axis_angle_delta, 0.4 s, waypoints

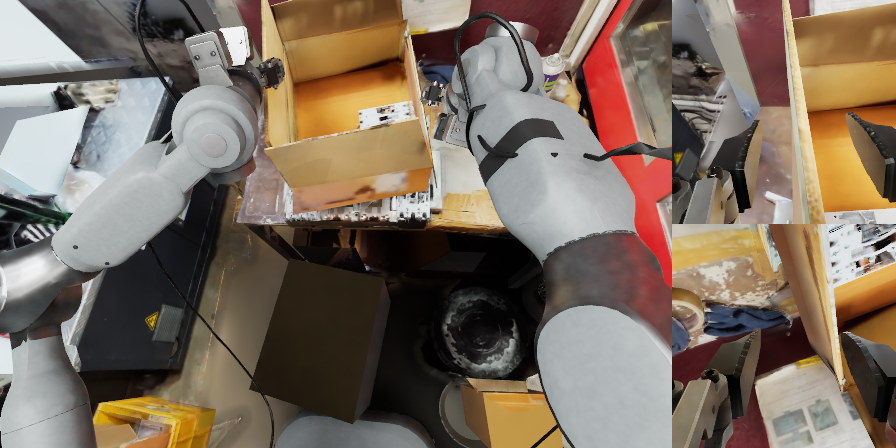R 788 -229 256, 62 17 -77, 9 95 29, 52. L 761 98 409, 84 18 -51, 18 -98 -5, 51. Camera 280 -175 848, 35 21 -91, 9 -98 -19

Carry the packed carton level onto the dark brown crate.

right position: 1.4 3.4 -1.3; rotation: -0.62 0.00 0.78 18.2; gripper: 5.0
left position: 1.2 0.2 -0.5; rotation: 0.26 0.59 0.77 1.5; gripper: 5.0
